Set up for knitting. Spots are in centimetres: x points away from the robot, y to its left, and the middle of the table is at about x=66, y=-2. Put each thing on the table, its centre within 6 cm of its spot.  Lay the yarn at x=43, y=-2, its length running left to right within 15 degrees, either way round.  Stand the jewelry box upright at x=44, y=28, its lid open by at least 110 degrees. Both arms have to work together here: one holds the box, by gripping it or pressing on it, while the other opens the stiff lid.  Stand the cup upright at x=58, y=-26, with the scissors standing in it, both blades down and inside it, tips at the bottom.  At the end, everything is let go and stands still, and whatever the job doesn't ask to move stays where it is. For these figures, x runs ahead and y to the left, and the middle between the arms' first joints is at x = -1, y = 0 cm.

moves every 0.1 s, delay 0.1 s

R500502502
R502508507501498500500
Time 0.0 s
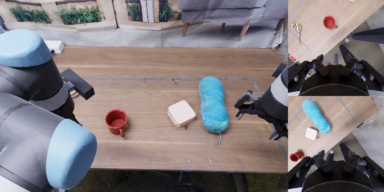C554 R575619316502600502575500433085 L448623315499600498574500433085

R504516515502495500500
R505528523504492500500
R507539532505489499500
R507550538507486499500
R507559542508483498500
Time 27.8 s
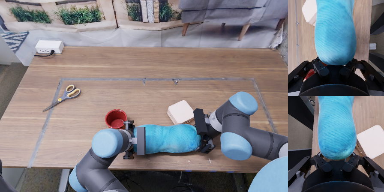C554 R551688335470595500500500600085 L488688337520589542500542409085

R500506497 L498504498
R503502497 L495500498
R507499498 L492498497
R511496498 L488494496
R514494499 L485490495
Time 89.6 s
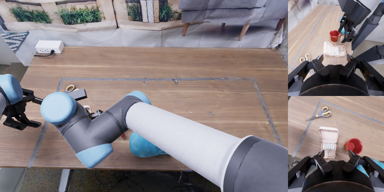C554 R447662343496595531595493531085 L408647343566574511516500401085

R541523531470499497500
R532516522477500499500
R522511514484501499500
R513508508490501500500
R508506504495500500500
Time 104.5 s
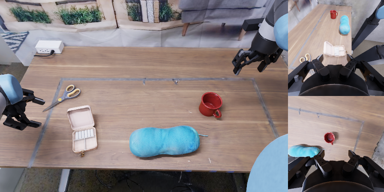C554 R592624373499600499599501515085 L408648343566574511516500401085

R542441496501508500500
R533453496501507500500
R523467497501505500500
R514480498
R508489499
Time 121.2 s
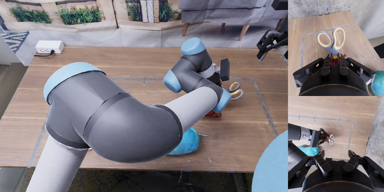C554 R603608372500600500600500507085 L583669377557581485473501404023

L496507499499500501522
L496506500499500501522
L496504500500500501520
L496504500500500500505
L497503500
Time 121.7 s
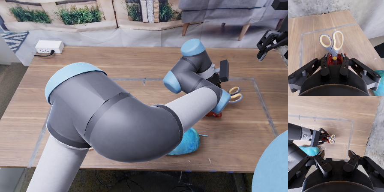C554 R603608372500600500600500507085 L583670377557581484473500404045

L497503500
L497503500
L497503499
L498502499
L498502499
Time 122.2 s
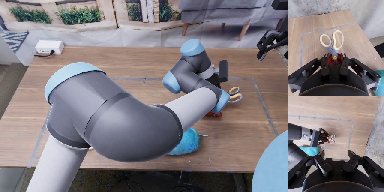C554 R603608372500600500600500507085 L582671377557581484472501404045

hold
L497497500
L495494501
L489485503
L484476504
L480466505500500500510
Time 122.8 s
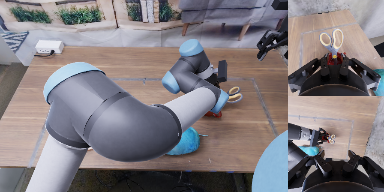C554 R603608372500600500600500507085 L581671377557581484473500404045

L477459506500500500510
L477454505500500500527
L477450506500500500527
L480450506501500500533
L483451506501500500530
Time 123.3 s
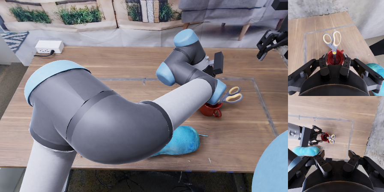C554 R603608372500600500600500507085 L574661379556581483472499404060

L488461505501500499520
L493471504501500499513
L496479503501500499505
L499485502
L500487502
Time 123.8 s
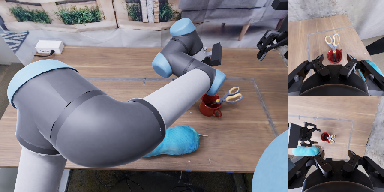C554 R603608372500600500600500507085 L570653380556581483472499404085

L501489502
L501489502
L501489502
L501490502
L501490501
L501491501
L501492501
L501493501
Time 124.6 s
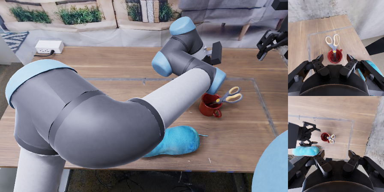C554 R603608372500600500600500507085 L570652380556581483472499404085

L501493501
L501494501
L501494501
L501494501
L501494501
L501494501
L501494501
L501495501
L500497500
hold
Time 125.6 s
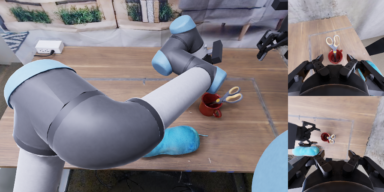C554 R603608372500600500600500507085 L570650380557581484472500404085

hold
hold
hold
L500502500
L500502500
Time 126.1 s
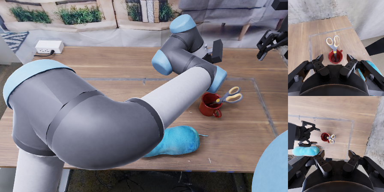C554 R603608372500600500600500507085 L571649380557581484472500404085

L500502500
L500502500
L500502500
L500502500
L500502500
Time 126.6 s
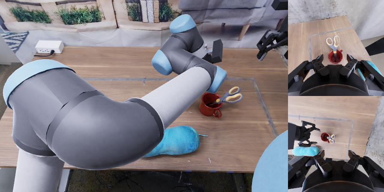C554 R603608372500600500600500507085 L571649380557581484472500404085

L500502500
hold
hold
hold
hold
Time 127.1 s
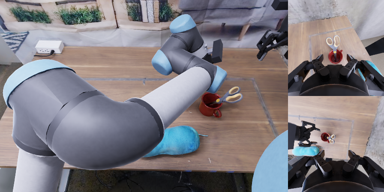C554 R603608372500600500600500507085 L570649380557581484472500404085

done
